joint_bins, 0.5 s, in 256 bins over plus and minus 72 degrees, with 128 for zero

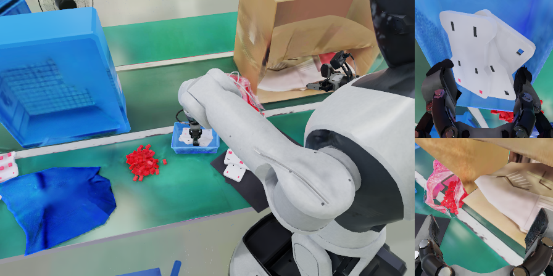R joints -119 -81 123 -126 -60 -34 22, 358 -348 215, 94 24 -24, 25 -97 -1, 120. L joints -11 -91 65 -54 47 -39 8, 511 124 55, 7 -5 -100, -80 60 -8, 78. Camera -57 514 976, 46 -37 -81, -62 -79 0

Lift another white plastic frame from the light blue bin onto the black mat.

128 128 128 128 128 128 128 255 129 126 127 128 126 128 125 166
